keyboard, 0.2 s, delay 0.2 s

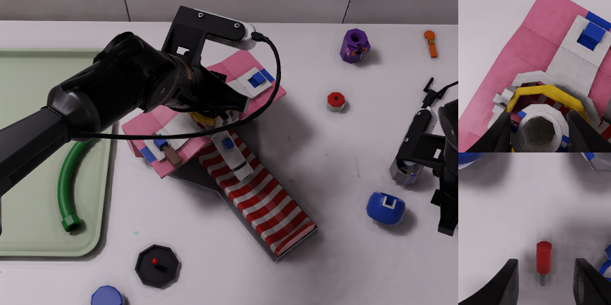R 322 816 308, 23 97 -10, 46 -2 89, 34. L -47 694 425, 23 87 43, 93 -5 -38, 34. Camera 864, -1 90 43, 100 1 0

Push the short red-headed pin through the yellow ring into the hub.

L> x10
